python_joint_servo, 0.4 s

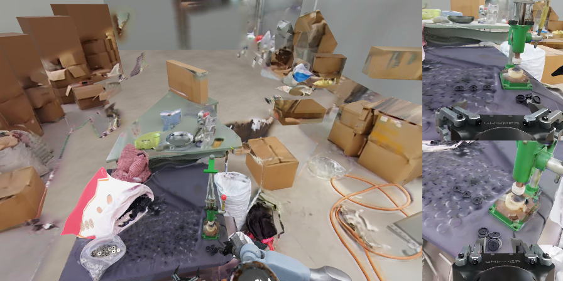R joints -6 52 -43 112 87 -41 43, 515 28 112, 57 40 -72, 61 -79 4, 45. L joints 98 -79 -33 -127 -11 15 3, 410 208 99, 94 -14 -32, -14 -99 2, 103. Camera -151 98 1282, 84 -1 -55, -2 -100 0
right.servo_j([-0.113, 0.906, -0.757, 1.951, 1.520, -0.717, 0.757])
right.gripper.move(0.045)
left.servo_j([1.718, -1.377, -0.573, -2.220, -0.193, 0.266, 0.052])
left.gripper.move(0.103)

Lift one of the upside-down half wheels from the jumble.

right.servo_j([0.250, 1.150, -1.105, 1.565, 1.689, -0.725, 0.506])
right.gripper.move(0.044)
